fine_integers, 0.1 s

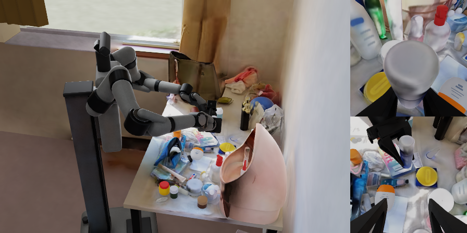R 459 -117 240, 28 71 -65, 94 -33 4, 50. L 498 4 141, 26 -83 -49, -95 -30 0, 29. Camera 97 -1530 1287, 11 82 -56, 99 -13 0
45917,-11699,24049,-20256,-14670,-9715,4970,49816,433,14131,18502,-13525,10842,2900

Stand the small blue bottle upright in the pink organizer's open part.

46128,-10740,24089,-19863,-15146,-9360,5048,48945,8,14090,18064,-14073,10497,1767
